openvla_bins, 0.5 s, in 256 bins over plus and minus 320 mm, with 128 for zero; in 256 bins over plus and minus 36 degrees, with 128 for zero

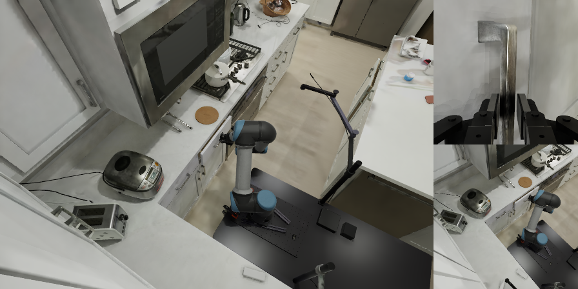R 41 -29 1945, -53 19 83, 68 68 28, 16. Camera 1434, 0 -57 -82

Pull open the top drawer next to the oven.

169 148 114 128 128 128 48
